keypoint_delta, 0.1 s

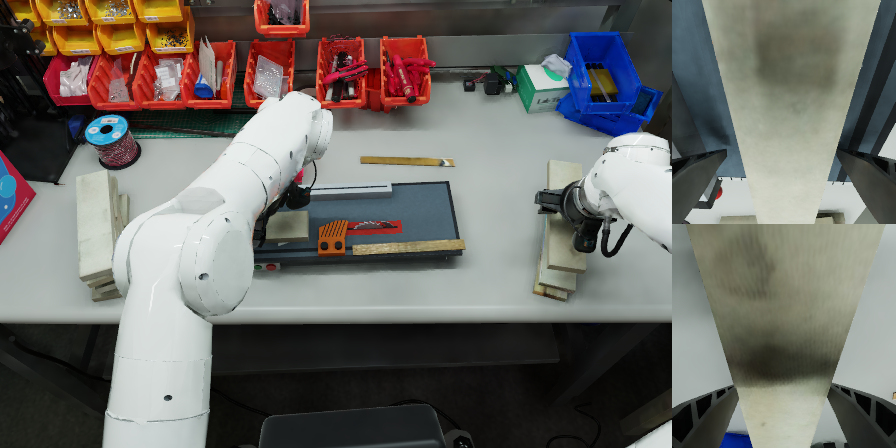R 390 779 565, 10 89 45, -98 0 21, 61. L -205 807 566, -42 91 2, 3 4 -100, 80. Camera 874, -3 82 57, 100 4 0

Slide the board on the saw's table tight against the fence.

R507535497469501500550501490 L502494489501510516503491523
